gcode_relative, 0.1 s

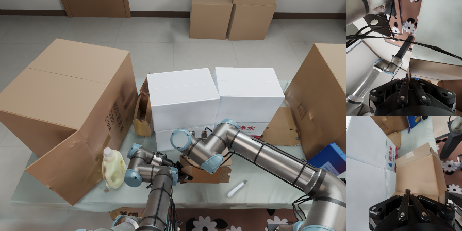R 360 163 322, 40 -24 -88, -91 3 -42, 0. L 244 178 221, -22 -88 -43, 90 -1 -43, 3. Camera -155 259 1239, 61 0 -80, 1 -100 0

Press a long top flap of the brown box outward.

T1 G91 G1 X-0.2 Y2.2 Z-0.9 A0.1 B0.1 C0.2 S0.2
T2 G91 G1 X0.0 Y0.0 Z0.0 A0.0 B0.0 C0.0 S0.1
